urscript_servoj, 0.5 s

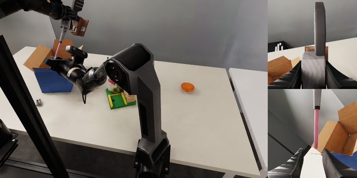R joints 63 99 -49 7 -45 41, 247 133 242, 54 84 -2, 60 -40 -69, 32. L joints -25 86 -92 23 47 -27, 399 120 371, 83 -17 -53, -20 -98 0, 34. Camera -316 -294 630, 75 15 -64, 20 -98 1
servoj([1.0960, 1.7281, -0.8526, 0.1203, -0.7777, 0.7155]) # right
rq_move(172) # right
servoj([-0.4369, 1.5074, -1.6135, 0.3985, 0.8289, -0.4728]) # left
rq_move(168) # left

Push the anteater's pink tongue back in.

servoj([1.0848, 1.7706, -0.9123, 0.1196, -0.7568, 0.7218]) # right
rq_move(175) # right
rq_move(255) # left
